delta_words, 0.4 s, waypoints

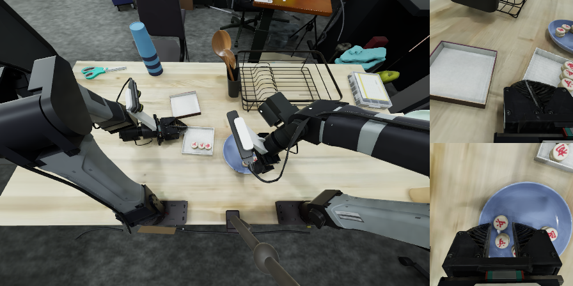R 122 486 145, -38 92 -11, -26 1 97, 37. L -113 495 287, 90 30 31, 36 -12 -92, 0. Camera 525, 1 92 40, 100 -2 0

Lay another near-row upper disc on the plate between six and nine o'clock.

R left 32 up 36 away 13 tipaway 3 cw 3 tipleft 1 open 1 L left 1 down 6 near 4 tipnear 1 tipleft 1
